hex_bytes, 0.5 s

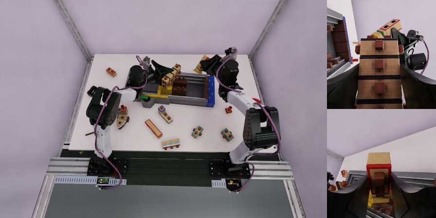R 206 699 659, -29 10 95, 78 60 18, 31. L 25 734 618, 85 -1 52, 4 -100 -8, 63. Camera 935, -1 88 48, 100 2 0

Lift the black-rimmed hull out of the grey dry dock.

5856B46C69C2655BC0FFF7FF7F87FE8038037F4C04
